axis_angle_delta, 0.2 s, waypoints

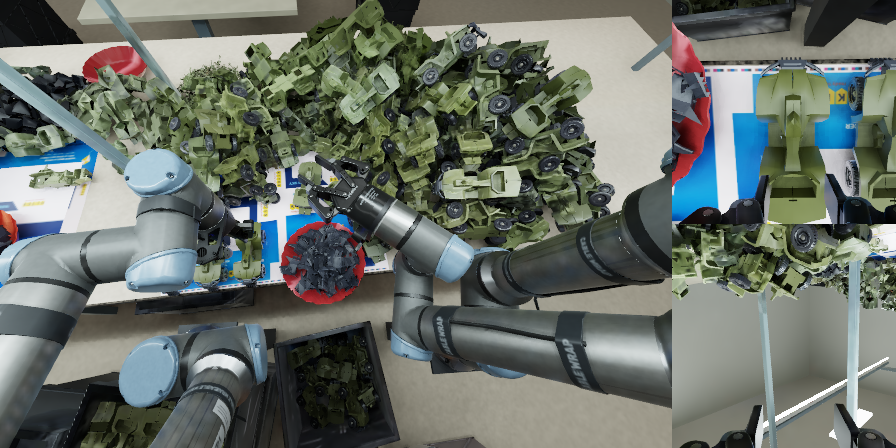R 345 27 361, 63 78 0, -78 63 0, 52. L 278 238 159, 1 1 -100, -6 100 1, 42. Camera 70 2 759, 37 -4 -93, -6 -100 2

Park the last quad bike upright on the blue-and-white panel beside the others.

right position: 0.0 0.0 0.0
left position: 0.0 0.0 0.2; gripper: 4.2
